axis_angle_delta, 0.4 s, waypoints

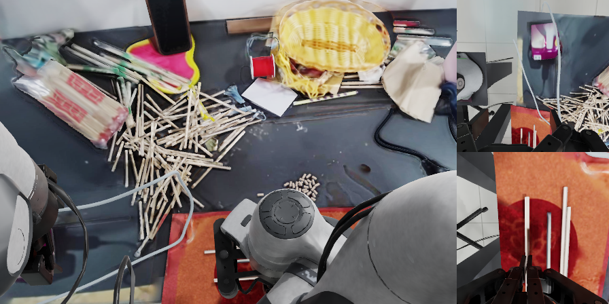R 228 -59 24, -1 1 -100, 100 -1 -1, 5. L 256 254 273, 0 -1 -100, 100 0 0, 88. Camera 30 29 1027, 41 -3 -91, -8 -100 0

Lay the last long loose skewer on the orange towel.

right position: 1.0 0.0 -0.3; rotation: -0.32 -0.92 0.23 0.8; gripper: 0.0
left rotation: 0.03 -0.21 -0.98 0.1
